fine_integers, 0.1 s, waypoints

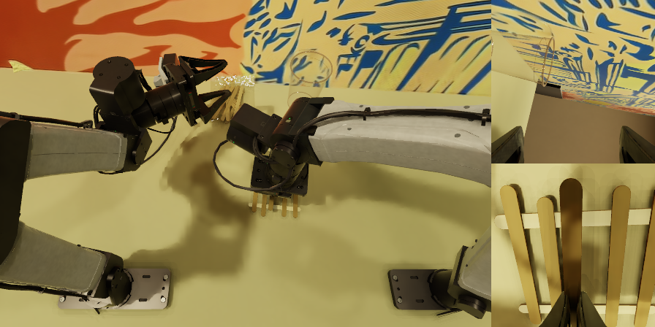R 190 9 33, 2 5 -100, -14 -99 -5, 8. L 355 114 178, 51 -86 -6, 20 5 98, 64. Camera -13 70 587, 43 0 -90, 0 -100 1
19007,888,3257,-30795,2241,-270,823,35533,11374,17822,15239,5913,2639,6393

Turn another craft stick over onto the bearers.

23643,4180,7931,-25256,4708,6,360,34535,9703,17821,15225,5909,2540,6401
